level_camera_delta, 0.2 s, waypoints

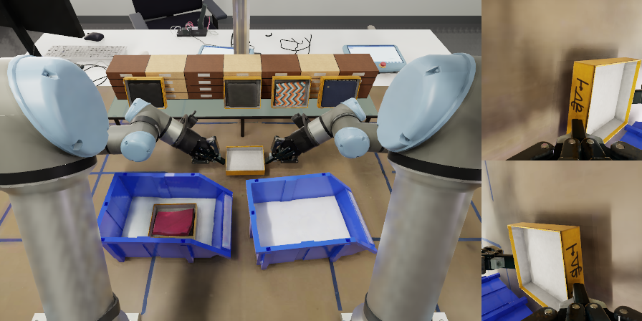R 91 716 569, -77 64 -9, 64 76 -9, 0. L -64 716 567, 76 64 -8, 65 -75 10, 0. Camera 759, 0 78 62, 100 0 0

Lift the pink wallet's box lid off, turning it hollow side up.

R500519499499500502500 L501517500498500501500
